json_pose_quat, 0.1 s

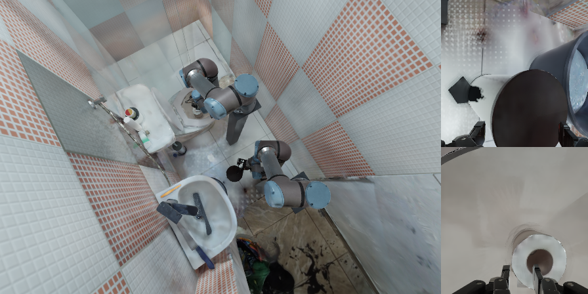R 151 -649 387, 0 0 -100, 87 -50 0, 30. L 128 30 316, 50 2 -87, 87 3 50, 88. Camera 332 32 2267, -8 -14 -99, -86 51 0
{"right": {"position": [0.151, -0.649, 0.387], "rotation": [0.000, -0.866, -0.500, 0.000], "gripper": 0.030}, "left": {"position": [0.128, 0.030, 0.316], "rotation": [0.178, 0.672, 0.694, 0.187], "gripper": 0.088}}

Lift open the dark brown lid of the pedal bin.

{"left": {"position": [0.129, 0.030, 0.299], "rotation": [0.177, 0.670, 0.696, 0.188], "gripper": 0.079}}
